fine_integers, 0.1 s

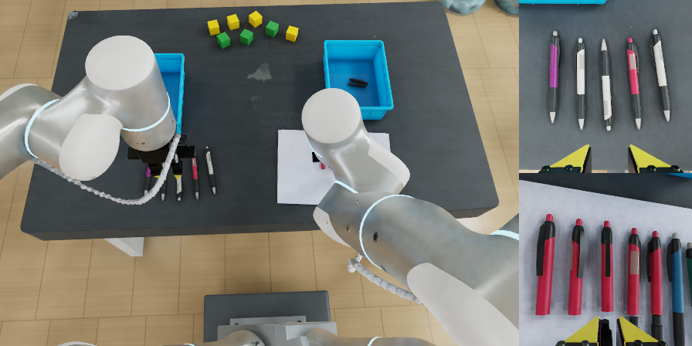R 463 -180 48, 21 -23 -95, -5 -97 22, 9. L 419 239 138, 0 0 -100, 0 -100 0, 23. Camera 72 58 967, 38 -3 -92, -3 -100 1
46297,-17964,4806,28945,-312,3155,852,41850,23913,13769,31402,5,73,2259

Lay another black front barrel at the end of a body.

46192,-18693,3034,28863,-243,3122,0,41869,23886,13766,31401,6,73,2298
